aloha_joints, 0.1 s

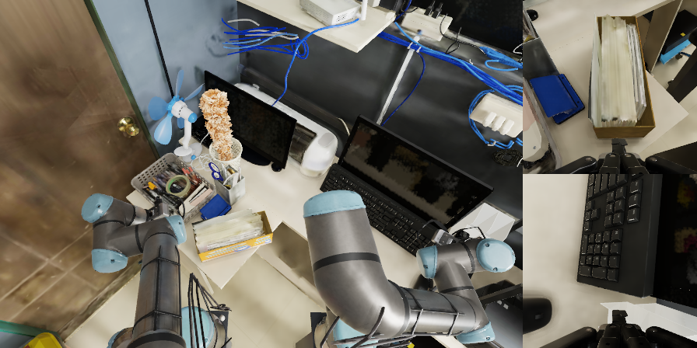R joints 4 -105 139 -142 -68 42, 261 -587 154, 40 -25 -88, 73 -50 47, 0. L joints 107 -109 137 -118 -120 -89, 294 312 156, 14 -48 -87, -96 -28 0, 0. Camera -97 48 1086, 57 -1 -82, 1 -100 2
[1.872, -1.902, 2.390, -2.057, -2.090, -1.552, 0.00, 0.074, -1.831, 2.424, -2.471, -1.187, 0.731, 0.00]

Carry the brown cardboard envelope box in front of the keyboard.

[1.907, -1.916, 2.421, -2.059, -2.098, -1.531, 0.00, 0.074, -1.831, 2.424, -2.471, -1.187, 0.731, 0.00]
